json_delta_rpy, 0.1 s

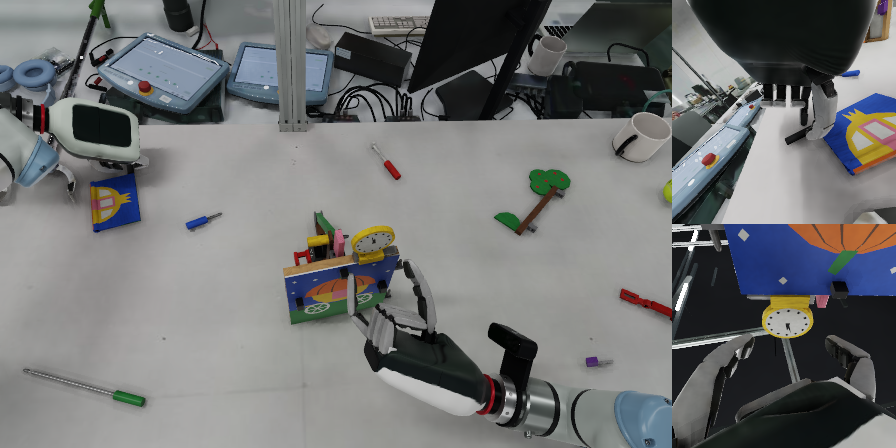R 446 -121 246, 85 19 50, -20 98 -3, 73, tips 32 90 211, 32 176 208, 11 102 144, -14 105 142, -31 108 141. L 834 390 15, 24 7 -97, 27 -96 0, 23, tips -28 101 209, -31 138 211, -15 98 148, 10 103 143, 26 109 141. Camera 189 -13 804, 52 -6 -85, -5 -100 4

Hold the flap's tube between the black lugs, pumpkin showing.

{"right": {"grip": 0.84}, "left": {"position": {"x": 0.0, "y": 0.1, "z": -0.8}, "grip": 0.31}}
